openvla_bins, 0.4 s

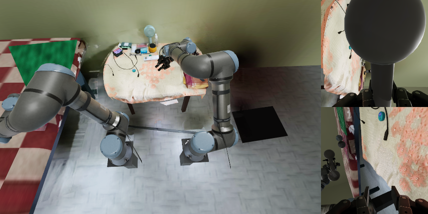R -22 -315 1148, -77 61 18, 47 35 81, 44. L -555 -113 925, 70 -60 39, 2 -52 -85, 32. Camera 1469, -1 -48 -88

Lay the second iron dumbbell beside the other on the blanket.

128 128 128 128 128 128 129 111 135 124 128 124 119 0
